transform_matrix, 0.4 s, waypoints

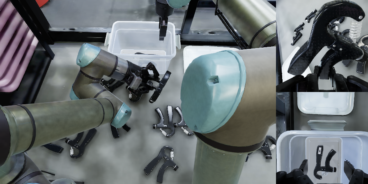R 692 -61 203, -1 0 -100, -100 1 1, 73. L 428 -49 177, 6 -78 -63, -61 47 -64, 25. Camera 75 1 765, 47 5 -88, 5 -100 -2
right matrix: -0.014 -1.000 -0.005 0.692 -1.000 0.014 -0.001 -0.061 0.001 0.005 -1.000 0.203; gripper: 0.073
left matrix: -0.793 -0.606 0.056 0.428 -0.415 0.471 -0.778 -0.049 0.446 -0.640 -0.626 0.177; gripper: 0.025

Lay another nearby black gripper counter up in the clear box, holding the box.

right matrix: -0.015 -1.000 -0.001 0.692 -1.000 0.015 -0.008 -0.062 0.008 0.000 -1.000 0.203; gripper: 0.074
left matrix: -0.416 -0.908 -0.045 0.410 -0.434 0.242 -0.867 -0.027 0.799 -0.342 -0.495 0.236; gripper: 0.000
